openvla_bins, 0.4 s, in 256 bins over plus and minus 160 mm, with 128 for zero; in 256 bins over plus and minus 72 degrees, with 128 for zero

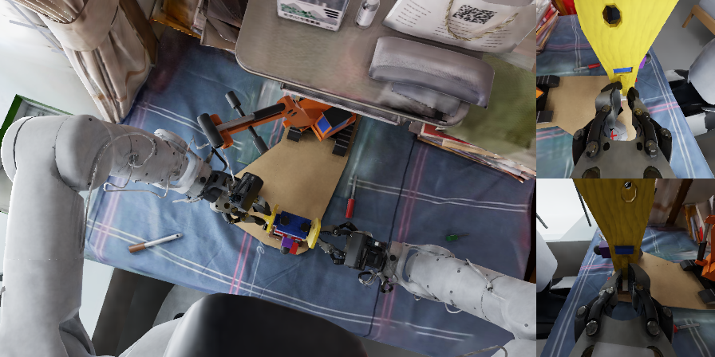R 101 118 1048, -94 -30 18, 33 -93 15, 8. L -11 81 1051, 81 49 33, -45 87 -19, 8. Camera 1192, 0 -16 -99

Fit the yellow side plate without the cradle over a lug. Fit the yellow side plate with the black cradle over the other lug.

122 126 129 128 128 128 0 133 130 128 128 128 128 0
